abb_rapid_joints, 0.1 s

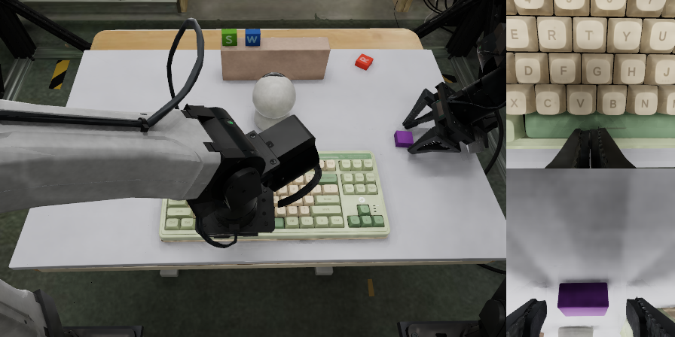R joints -13 117 77 -54 -32 84, 361 -279 24, 6 53 -85, -99 13 1, 50. L joints -59 94 58 -47 -9 -59, 180 50 42, 20 -1 -98, 1 -100 1, 0. Camera -47 36 550, 54 -2 -84, -2 -100 1
T_ROB_R: MoveAbsJ [-12.5,116.6,76.7,-53.8,-31.9,84.2], vmax, fine, tool0;
T_ROB_R: g_MoveTo 49.7;
T_ROB_L: MoveAbsJ [-58.6,94.1,57.7,-46.8,-9.4,-59.0], vmax, fine, tool0;
T_ROB_L: g_MoveTo 0.0;

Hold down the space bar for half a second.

T_ROB_R: MoveAbsJ [-11.9,116.9,76.6,-52.6,-31.8,84.2], vmax, fine, tool0;
T_ROB_R: g_MoveTo 51.0;
T_ROB_L: MoveAbsJ [-58.5,95.3,57.1,-45.5,-9.9,-58.3], vmax, fine, tool0;
